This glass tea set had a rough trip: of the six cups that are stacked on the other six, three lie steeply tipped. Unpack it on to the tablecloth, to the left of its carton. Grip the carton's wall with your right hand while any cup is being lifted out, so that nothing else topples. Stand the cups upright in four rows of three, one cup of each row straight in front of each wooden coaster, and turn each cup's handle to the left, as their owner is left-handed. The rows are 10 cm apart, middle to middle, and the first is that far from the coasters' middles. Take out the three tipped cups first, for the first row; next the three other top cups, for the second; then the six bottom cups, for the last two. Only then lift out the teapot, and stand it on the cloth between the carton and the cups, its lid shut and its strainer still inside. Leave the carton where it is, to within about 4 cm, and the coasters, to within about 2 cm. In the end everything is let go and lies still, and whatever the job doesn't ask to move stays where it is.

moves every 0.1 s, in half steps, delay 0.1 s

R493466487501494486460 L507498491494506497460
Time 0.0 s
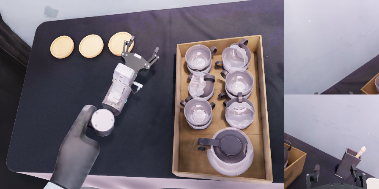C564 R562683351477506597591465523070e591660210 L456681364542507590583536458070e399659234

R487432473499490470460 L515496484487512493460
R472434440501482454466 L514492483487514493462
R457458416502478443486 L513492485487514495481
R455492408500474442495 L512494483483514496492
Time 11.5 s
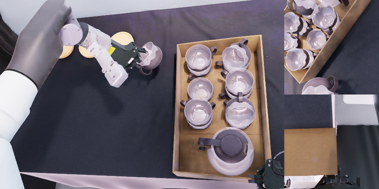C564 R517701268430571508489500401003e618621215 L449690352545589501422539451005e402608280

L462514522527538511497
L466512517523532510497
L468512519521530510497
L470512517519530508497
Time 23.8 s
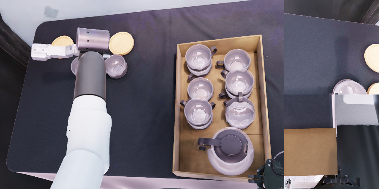C564 R517701269430571508489500401003e618621215 L393710358447585506496491600004e434639278

L502504498
L504502498
L504502498
L502504498
L502504500
L504502500
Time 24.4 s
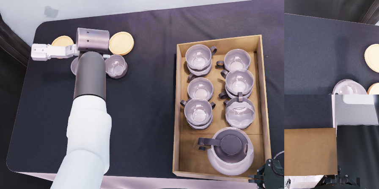C564 R517701269430571508489500401003e618621215 L393710358447585506496491600004e434639278

L504504498
L502504498
L502504498
L502502498
L502500498
L502498498
L502496498
L502494500
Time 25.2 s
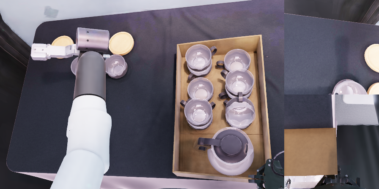C564 R517701269430571508489500401003e618621215 L393710358447585505496491600004e434639278

L502492502500506498497
L502490502500512498497
L497490510498532498497
L496490517496550498497
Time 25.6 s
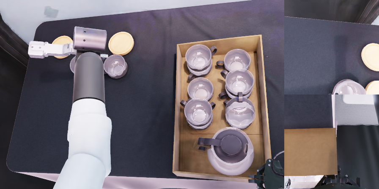C564 R517701269430571508489500401003e618621215 L393708358449586509504492600004e434643275

L490492517496558500497
L487494515496560500497
L487496513496560500497
L487496513496560500497e471522473
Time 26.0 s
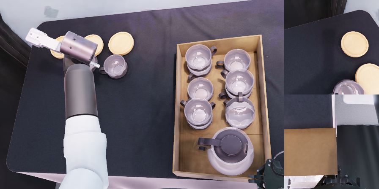C564 R517701269430571508489500401003e618621215 L392707363458587526545495589004e429650268

L489498511496560502497e463514475
L493500511496558500497
L487498507494560505497
L487498507494560505497
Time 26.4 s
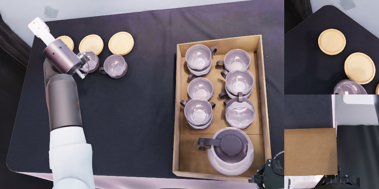C564 R517701269430571508489500401003e618621215 L391706366474588540580497560004e419652263

L485498508495560507497
L480502504495556509497
L480502504495554509497
L480500504495554509497e418420508
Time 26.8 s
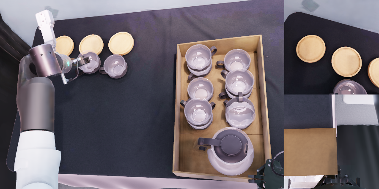C564 R517701269430571508489500401003e618621215 L392706368492588546598499521004e402645261

L479498506497554510497e437418514
L474500505497554512497
L480502506497554510497
L485500508497552508497
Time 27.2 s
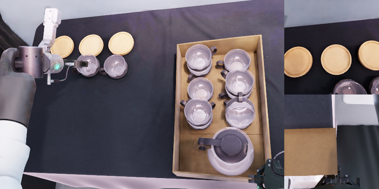C564 R517701269430571508489500401003e618621215 L391707369507589545598503480004e392632264

L485504508499546506497
L489508509501542506497
L494512505498524504497
L496512502
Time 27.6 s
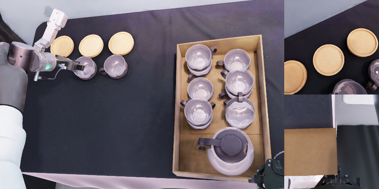C564 R517701269430571508489500401003e618621215 L389708370517590540586506450004e396625271

L500508502
hold
hold
hold
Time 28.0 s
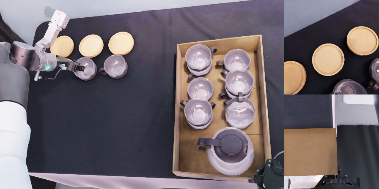C564 R517701269430571508489500401003e618621215 L389709371517590540586506449004e399625273

L500500502502500500517
L500498502502500500517
L500500500500500500514
hold
hold
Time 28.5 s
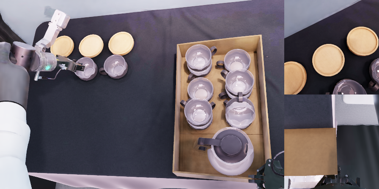C564 R517701269430571508489500401003e618621215 L388709371517590540586507449020e398625273

hold
hold
L500474498
L499450494
L521436484502510504500
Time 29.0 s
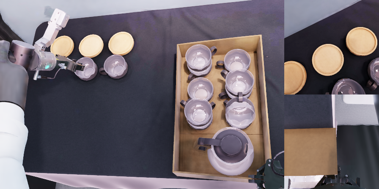C564 R517701269430571508489500401003e618621215 L389706370517590539586506449020e396624271

L544436474503518508500
L584454459505536512500
L606470449508546515500
L621484440506554520500
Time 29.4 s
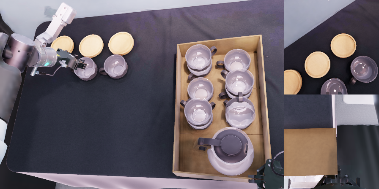C564 R517701269430571508489500401003e618621215 L400695365518590540575514435020e385621263

L624488437506558520500
L626486437506560520500
L625484439508562519500
L623482444508562519500
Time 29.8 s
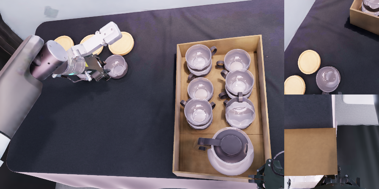C564 R517701269430571508489500401003e618621215 L425692353520591536540526412020e381618259

L619484444508562519500
L619484446510562517500
L619484446510562515500
L617484446510562515500
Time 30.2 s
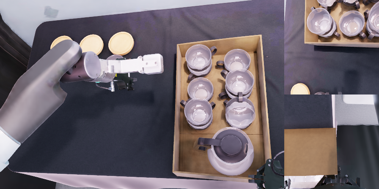C564 R517701269430571508489500401003e618621215 L448689342522592533495535406020e383616262

L617484446510562517500
L619484444512562517500
L621484444512562515500e546500542
L623484442511562513500e555498545
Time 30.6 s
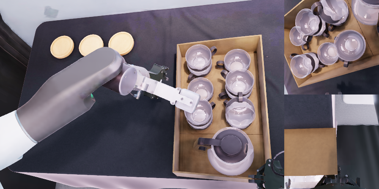C564 R517701269430571508489500401003e618621215 L471686332524592530451538421020e390615270

L625484441511562513500
L627482439512564515500
L629482439511562513500
L629486441513558511500
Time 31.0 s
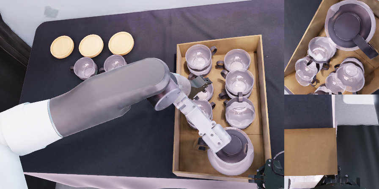C564 R517701269430571508489500401003e618621215 L496683320527593526419536454020e403613279

L627490441513554511500e603468544
L604512450509544509500e594472533
L581530464509534507500
L538528482504516504500
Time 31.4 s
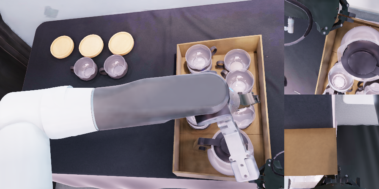C564 R517701269430571508489500401003e618621215 L519683310530593523406533488020e421609287

L513512491
hold
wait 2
L510530495
L519558492
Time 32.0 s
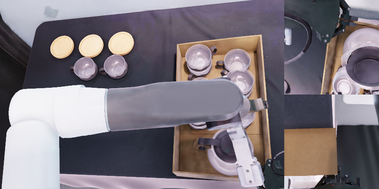C564 R517701269430571508489500401003e618621215 L522686308530592523406533492020e426610288

L515554486
L510542499
L512536515
L508530515e520506500
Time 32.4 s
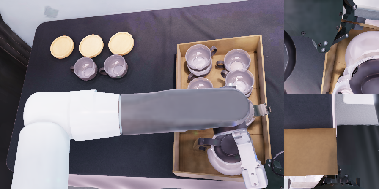C564 R517701269430571508489500401003e618621215 L525695308530592523406533492020e429614288

L505520512e514500501
L503508508500500502481
L500502502500500502481
L502498498500500500489
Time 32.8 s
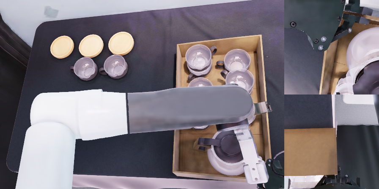C564 R517701269430571508489500401003e618621215 L526699311530593523406532492009e431615288

L500500498
hold
hold
L502482498
L502466498
